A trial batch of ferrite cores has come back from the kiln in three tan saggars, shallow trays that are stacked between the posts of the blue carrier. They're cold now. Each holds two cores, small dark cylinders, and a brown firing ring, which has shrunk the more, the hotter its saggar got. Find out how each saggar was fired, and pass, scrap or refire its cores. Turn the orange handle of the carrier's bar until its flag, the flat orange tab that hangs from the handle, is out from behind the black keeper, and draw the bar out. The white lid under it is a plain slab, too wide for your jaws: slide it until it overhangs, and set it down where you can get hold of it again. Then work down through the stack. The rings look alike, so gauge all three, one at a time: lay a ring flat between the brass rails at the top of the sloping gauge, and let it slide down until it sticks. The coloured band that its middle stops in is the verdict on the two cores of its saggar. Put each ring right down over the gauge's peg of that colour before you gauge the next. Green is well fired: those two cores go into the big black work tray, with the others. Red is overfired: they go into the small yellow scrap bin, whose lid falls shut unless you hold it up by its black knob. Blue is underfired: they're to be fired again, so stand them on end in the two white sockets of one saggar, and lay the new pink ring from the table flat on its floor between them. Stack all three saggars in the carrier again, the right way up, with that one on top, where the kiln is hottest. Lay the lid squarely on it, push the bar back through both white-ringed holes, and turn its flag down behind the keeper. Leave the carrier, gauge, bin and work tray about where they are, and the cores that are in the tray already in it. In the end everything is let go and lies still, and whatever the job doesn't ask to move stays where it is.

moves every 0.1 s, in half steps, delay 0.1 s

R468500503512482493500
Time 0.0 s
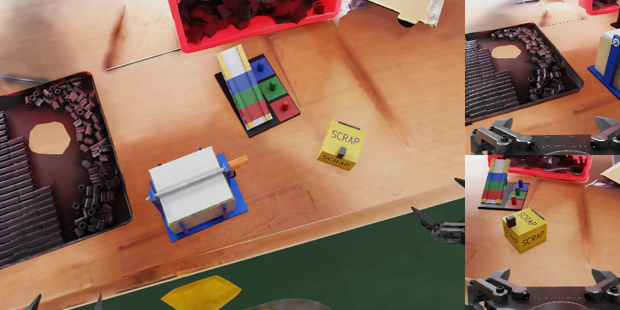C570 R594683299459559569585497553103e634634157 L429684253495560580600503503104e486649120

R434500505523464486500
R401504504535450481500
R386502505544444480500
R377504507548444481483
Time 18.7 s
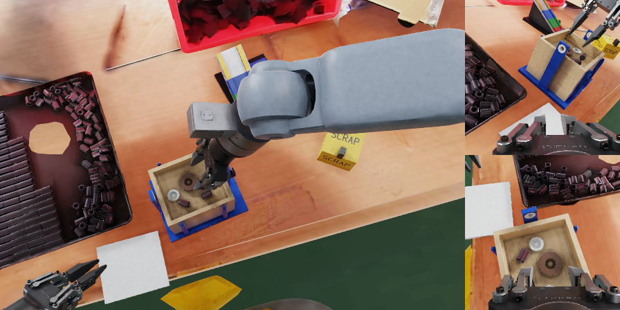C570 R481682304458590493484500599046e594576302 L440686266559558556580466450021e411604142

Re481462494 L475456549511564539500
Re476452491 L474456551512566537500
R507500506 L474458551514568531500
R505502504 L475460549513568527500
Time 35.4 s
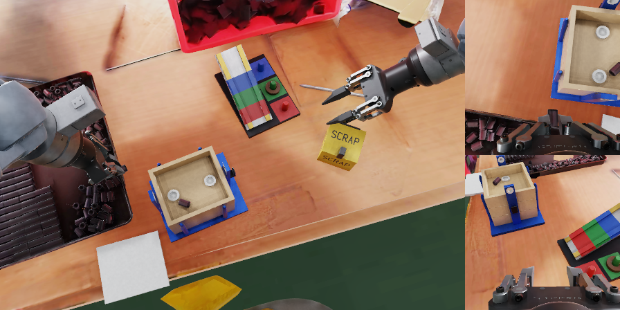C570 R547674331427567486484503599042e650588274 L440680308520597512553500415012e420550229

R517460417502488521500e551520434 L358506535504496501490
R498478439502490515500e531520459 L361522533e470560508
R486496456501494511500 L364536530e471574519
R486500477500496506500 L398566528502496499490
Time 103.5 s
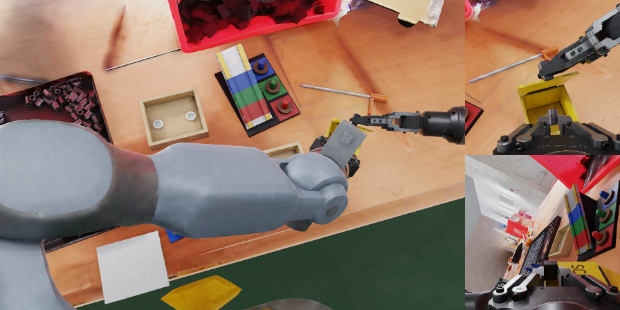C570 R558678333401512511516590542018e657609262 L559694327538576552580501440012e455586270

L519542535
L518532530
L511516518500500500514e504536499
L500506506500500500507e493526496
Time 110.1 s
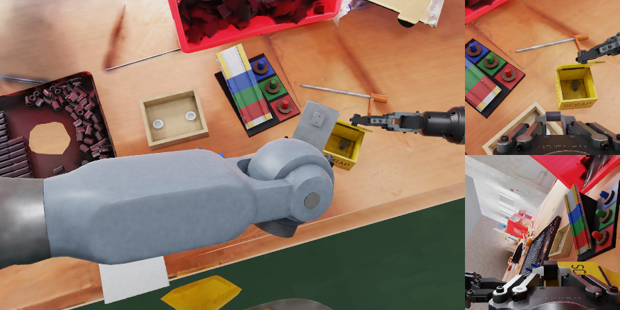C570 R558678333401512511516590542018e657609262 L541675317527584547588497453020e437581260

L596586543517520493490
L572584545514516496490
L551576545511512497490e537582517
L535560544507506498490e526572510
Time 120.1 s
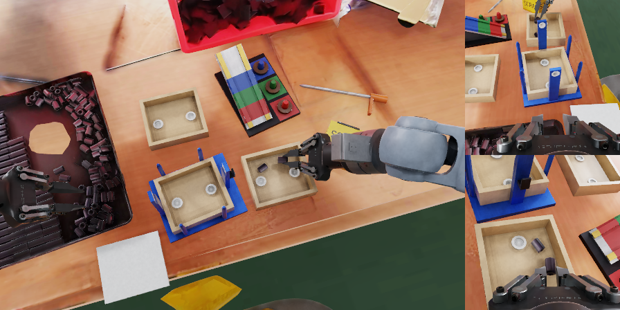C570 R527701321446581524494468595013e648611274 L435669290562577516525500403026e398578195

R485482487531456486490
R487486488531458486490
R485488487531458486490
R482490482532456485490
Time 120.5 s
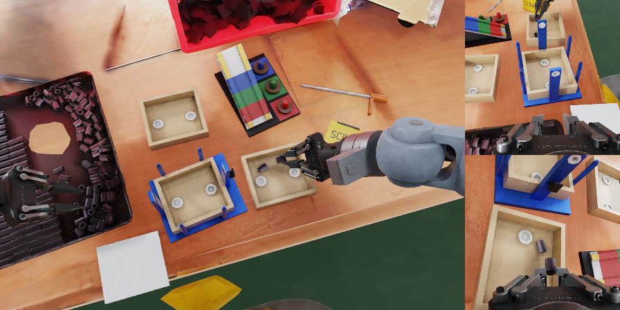C570 R525698320447581526462450578013e647607276 L435669290562577516525500403026e398578195

R482490484534454483490
R480492482535450479490
R481494480538446478490
R477496480540442477490
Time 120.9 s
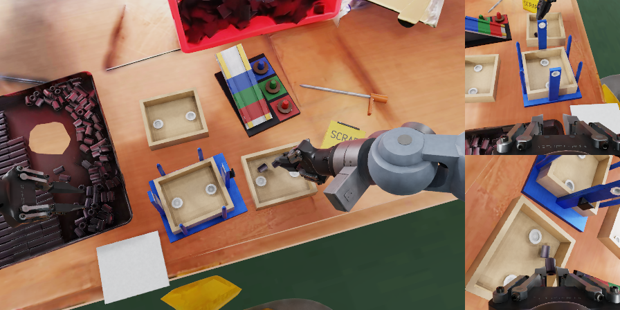C570 R522697318449581530432441544013e643603281 L435669290562577516525500403026e398578195

R479500479541442475490
R477500479539442474490
R480502477537444476490e475496522
R482504482534448477490e476500518
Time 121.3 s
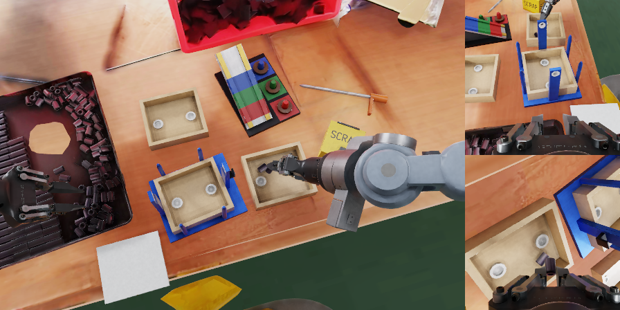C570 R518697315452581534413451494013e638600286 L435669290562577516525500403026e398578195

R485506481530454478490
R486508483527456479490
R486508485527458479490
R491512489525460478490
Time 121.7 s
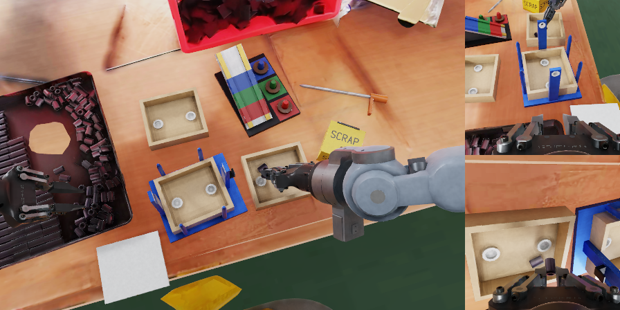C570 R516698313454581536415470458013e632598290 L435669290562577516525500403026e398578195

R489510486525460480490e476498516
R496512493525462480490e479500513
R497516491523462478490
R498514491518470482490
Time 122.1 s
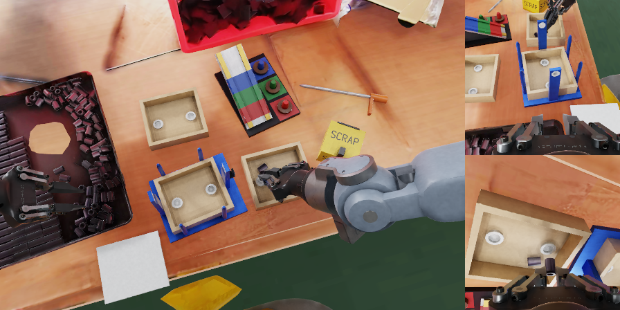C570 R514700312455581538425489434013e628597292 L435669290562577516525500403026e398578195

R497508497514478489490
R501506498506490493490
hold
hold
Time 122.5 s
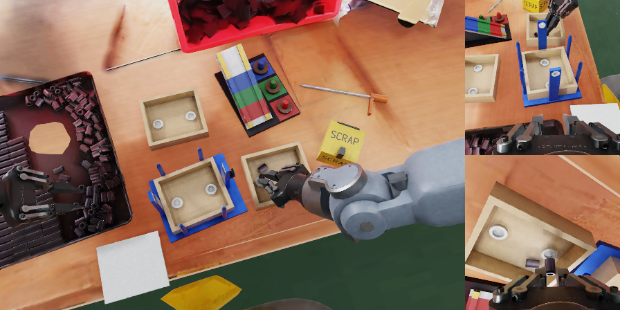C570 R514702311456581539434500425013e624596294 L435669290562577516525500403026e398578195

hold
hold
R499508502
R499516504
R499518502
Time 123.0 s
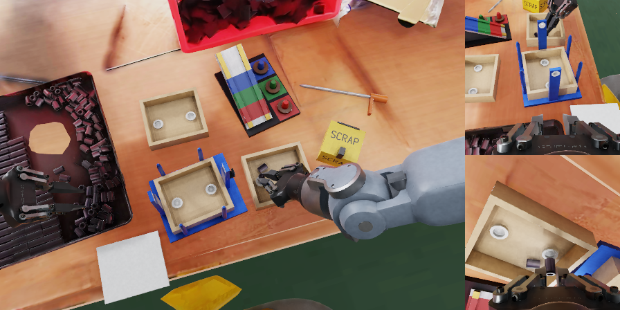C570 R514702311456581539434501425013e624596295 L435669290562577516525500403026e398578195

R501516498
R499510498
R496506499
R496504501
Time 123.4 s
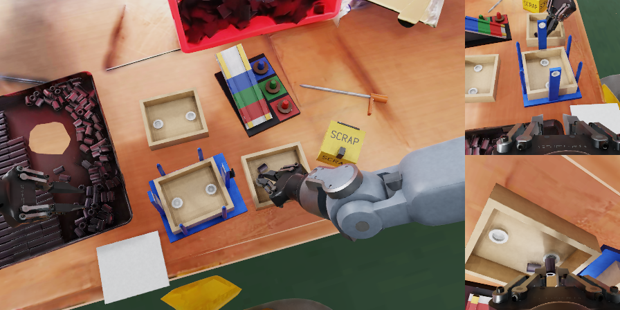C570 R514705312457581539434501425013e623597295 L435669290562577516525500403026e398578195

R496504501
R498504499501500502514
R499504498499500502508
R502504494498500499506
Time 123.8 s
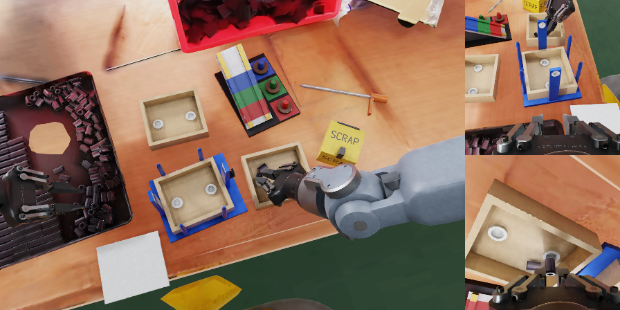C570 R513705312456581539434501425020e623597295 L435669290562577516525500403026e398578195

R501502496
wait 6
R501504496
R504508493
R504508493500500500480
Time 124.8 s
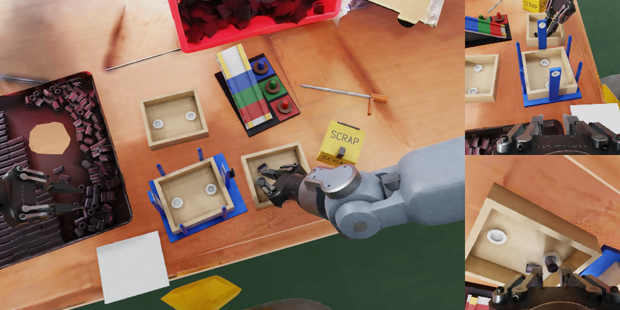C570 R513705312456581539434501425020e623597295 L435669290562577516525500403026e398578195

R504506495500500500480
R503502497500500500488
R503502497500500500488
R502502499500500500488
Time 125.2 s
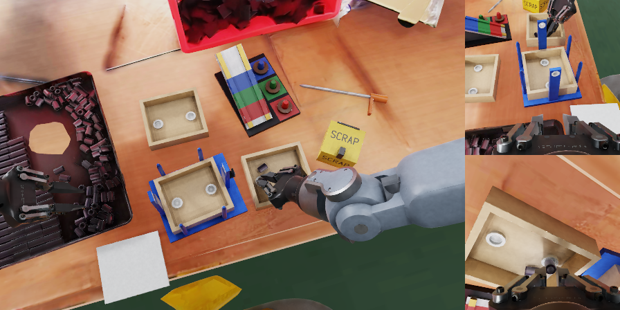C570 R514706311456581539434501425013e622597296 L435669290562577516525500403026e398578195

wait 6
R498500499492500491490
R498500499486500483490
R494498505488500484490
R496498507491500489490
R496500507488500486490
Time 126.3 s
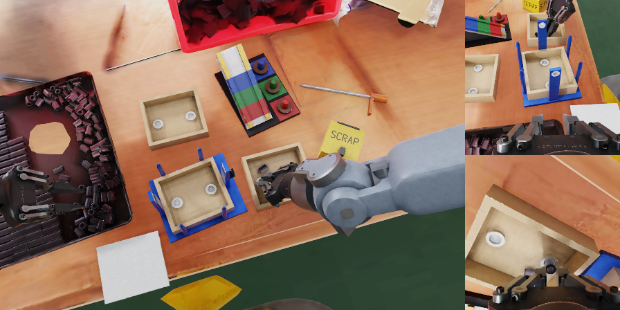C570 R514707311465588531434500425013e617595298 L435669290562577516525500403026e398578195

R496500507484500483490
R496500507486500483490
R496500507491500489490
R496498507495500494490
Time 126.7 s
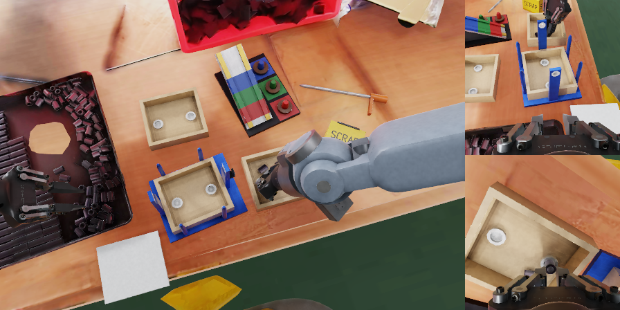C570 R513707311475594522434500425013e612592300 L435669290562577516525500403026e398578195

R498498506
R498498506
R499498504
R499498504
R499498504
R499498504
R499498504
R499498504
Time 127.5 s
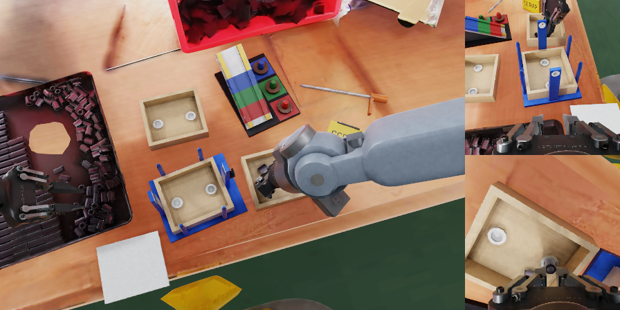C570 R513707311476595521434500425013e611592300 L435669290562577516525500403026e398578195

hold
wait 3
R498500499500500500514
R498500499500500500508
R500500500500500500506
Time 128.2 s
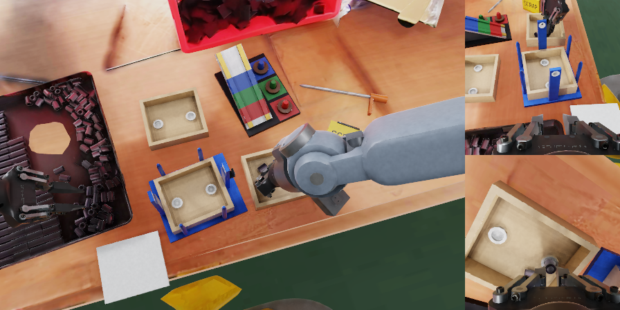C570 R513707311476595522434500425020e611592300 L435669290562577516525500403026e398578195

hold
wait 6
R512470493497506503500 L536498511
R527440487494512505500 L570498523
R557424492486530512500 L611498533497498503500
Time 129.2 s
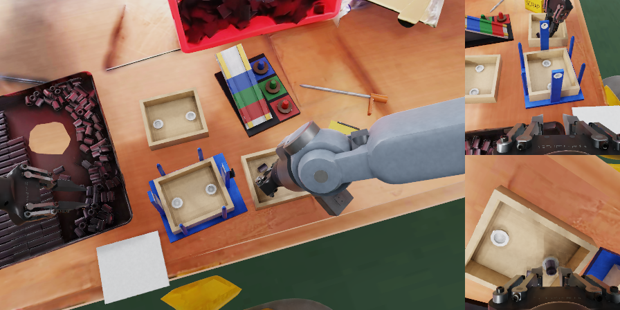C570 R515704311476595521431498427020e615590298 L438669292562577516526500403026e398577196

R586426492476544518500 L628498541493494504500
R615444505471552519500 L641496538488492507500
R620456509471552519500 L637500539484486510500
R631472516473554515507e624520385 L637502537482486511500
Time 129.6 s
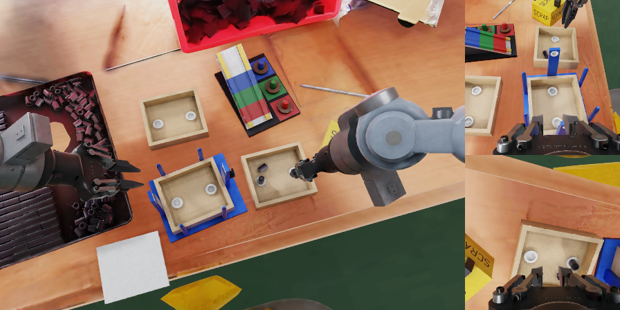C570 R535691311470595513414479454020e638586284 L462669301557581516534495406026e402572208

R633480517471554514507e606526384 L635504537482486511500
R635486518469554512511 L632508540486484512500e554480606
R637490523470556508507 L630514539486484512500
R636492526473556506510 L623530535486484512500
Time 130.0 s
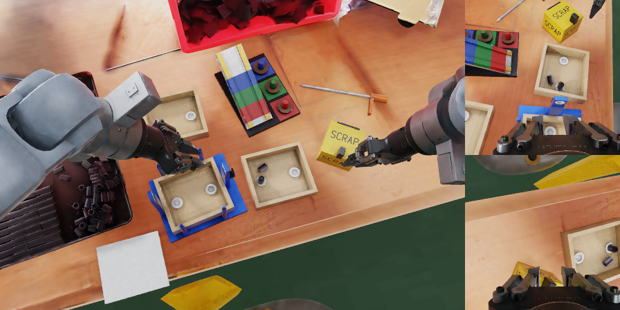C570 R561687314465593504406465496029e659589262 L489670310548587513546487412026e412567229

R641498526471556506507 L616542539486482512500
R641502524469556505510 L576572525488484511495e581502591
R643506526470558503507 L543592517491488508495e572506574
R643510524473558500510 L508602509494492507500
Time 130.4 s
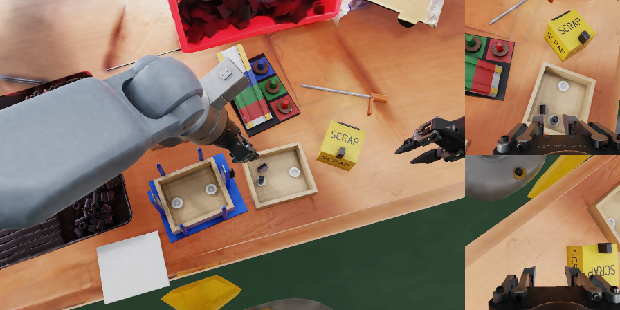C570 R592686318460592498418465545042e667591246 L510684316539592509558484420023e428569250

R645514525473558500507 L509594505
R644518522471558500510 L508572502e534516531
R647524523471558498507 L510550503e539498529
R644530520471558498500 L503520505
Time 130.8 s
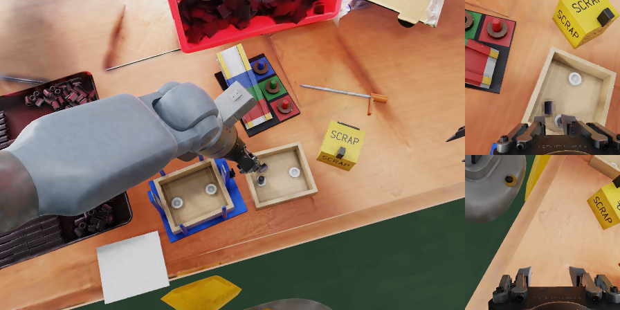C570 R620689322458591496443478579052e668592242 L513699317538592508559483421022e435573257

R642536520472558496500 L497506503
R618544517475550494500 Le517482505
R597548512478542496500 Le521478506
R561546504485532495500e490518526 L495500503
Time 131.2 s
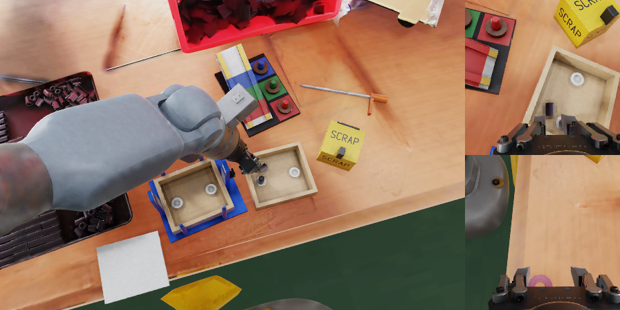C570 R642696326457590495475494597053e667592246 L513699317538592509559483421022e438571259

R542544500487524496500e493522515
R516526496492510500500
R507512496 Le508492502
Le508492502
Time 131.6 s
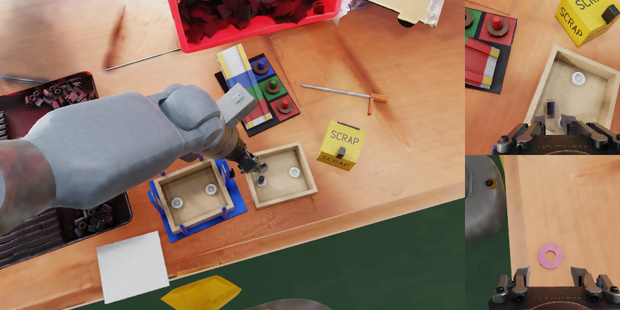C570 R647701326458591494485499599053e665594250 L513700317538592509559483421022e439570259

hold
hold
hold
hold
